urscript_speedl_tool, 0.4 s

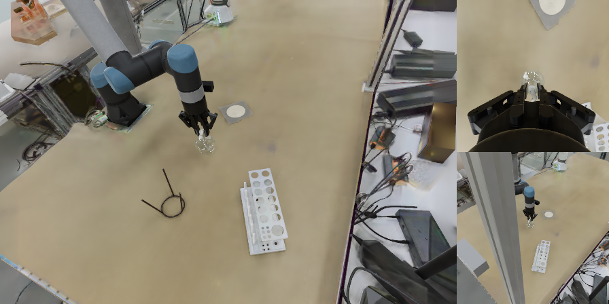R -159 616 630, 0 100 0, 98 0 -22, 22. Camera 736, -8 76 65, 99 11 0

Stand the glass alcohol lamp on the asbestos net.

speedl(in_tool([0.043, 0.009, -0.027, 0.00, 0.00, 0.00]), a=5)
rq_move(255)
